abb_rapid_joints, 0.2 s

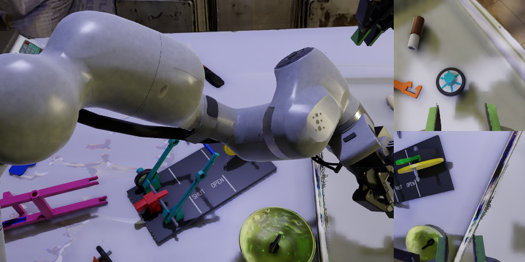R joints -15 15 18 -94 20 106 -25, 627 -202 340, -3 41 -91, 36 -84 -40, 23. L joints 6 44 -59 -112 -11 148 92, 372 -261 163, -34 -60 -72, -85 53 -3, 41. Camera -8 13 846, 62 13 -78, 9 -99 -9
T_ROB_R: MoveAbsJ [-15.5,15.0,17.8,-94.2,20.4,106.0,-25.1], vmax, fine, tool0;
T_ROB_R: g_MoveTo 23.5;
T_ROB_L: MoveAbsJ [6.2,44.2,-58.8,-112.3,-11.0,148.0,92.0], vmax, fine, tool0;
T_ROB_L: g_MoveTo 41.3;

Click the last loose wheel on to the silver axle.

T_ROB_R: MoveAbsJ [-15.5,14.8,17.8,-94.6,20.4,106.2,-25.0], vmax, fine, tool0;
T_ROB_R: g_MoveTo 23.6;
T_ROB_L: MoveAbsJ [-4.0,55.1,-52.0,-103.1,-8.0,151.3,91.9], vmax, fine, tool0;
T_ROB_L: g_MoveTo 40.6;
